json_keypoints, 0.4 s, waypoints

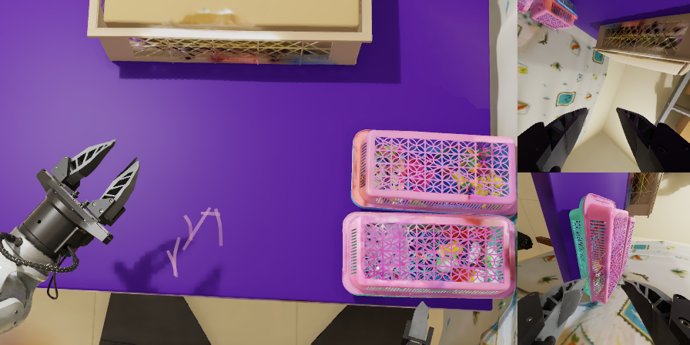R 209 -279 103, 87 -20 -45, 46 6 88, 61. L 357 189 279, 83 -55 6, 54 79 -29, 45. Camera 133 -36 1343, 21 3 -98, 15 -99 0
{"right": {"points": [104.3, -255.1, 156.7, 190.2, -281.6, 67.6, 227.8, -276.8, 138.9]}, "left": {"points": [257.2, 255.3, 272.5, 374.8, 215.0, 269.8, 339.4, 163.5, 288.6]}}

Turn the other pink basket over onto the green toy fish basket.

{"right": {"points": [87.9, -252.1, 168.0, 173.0, -279.0, 78.0, 211.4, -274.1, 149.9]}, "left": {"points": [256.7, 254.7, 273.0, 374.7, 215.6, 269.6, 339.7, 163.4, 289.0]}}
